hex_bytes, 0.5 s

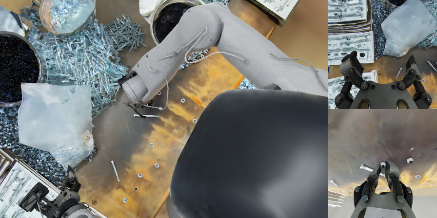R -77 1049 251, 0 100 0, 81 0 59, 12. L -338 815 -61, -65 58 49, 61 1 79, 121. Camera 1071, 0 98 21, 100 0 0

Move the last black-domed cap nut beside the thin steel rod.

80B7FB82A806800803C0F800800800800800800000
